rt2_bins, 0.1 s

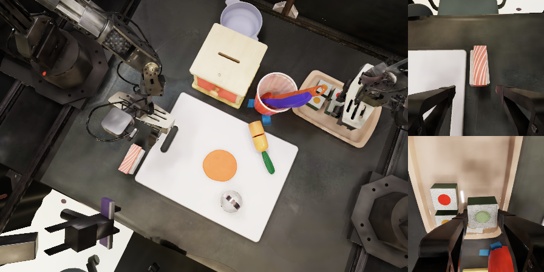R 194 -231 64, 2 0 -100, -100 2 -2, 36. L -100 187 60, -64 -1 -77, 1 100 -2, 57. Camera -137 -9 707, 18 8 -98, 43 -90 0

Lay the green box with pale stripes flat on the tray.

0 128 128 125 128 128 128 255 128 128 128 128 128 128 0
